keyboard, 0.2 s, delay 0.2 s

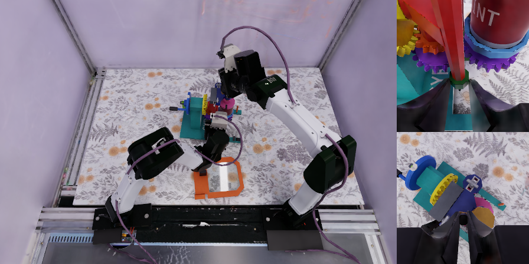R 81 687 593, -43 58 70, 86 1 51, 11. L 58 894 570, 9 17 98, 99 5 -10, 22. Camera 965, -1 86 51, 100 1 0

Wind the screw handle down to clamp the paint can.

R> l2 x11 L> x22
